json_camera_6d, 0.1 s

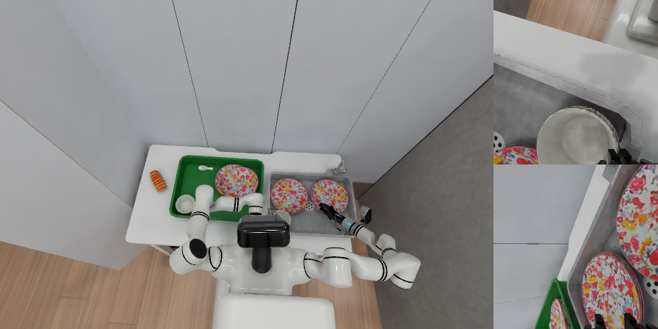R 379 215 1327, -58 -40 71, 29 71 64, 26. L 129 294 1362, 29 39 88, -91 41 12, 6. Camera 1435, 0 -46 -89
{"right": {"position": [0.379, 0.215, 1.327], "rotation": [0.762, -0.575, 0.297, 0.286, 0.711, 0.642], "gripper": 0.026}, "left": {"position": [0.129, 0.294, 1.362], "rotation": [0.311, 0.829, -0.465, -0.907, 0.405, 0.117], "gripper": 0.006}}

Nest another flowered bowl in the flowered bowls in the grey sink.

{"right": {"position": [0.379, 0.215, 1.327], "rotation": [0.763, -0.574, 0.298, 0.285, 0.712, 0.642], "gripper": 0.028}, "left": {"position": [0.129, 0.294, 1.361], "rotation": [0.311, 0.829, -0.464, -0.907, 0.405, 0.115], "gripper": 0.018}}
